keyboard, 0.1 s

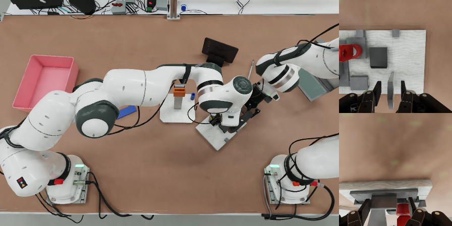R 350 998 375, -56 71 -44, 62 1 -78, 68. L 234 934 315, -1 100 -1, -75 -2 -66, 36. Camera 1036, 0 93 36, 100 0 0

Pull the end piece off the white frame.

R> x1 L> x1
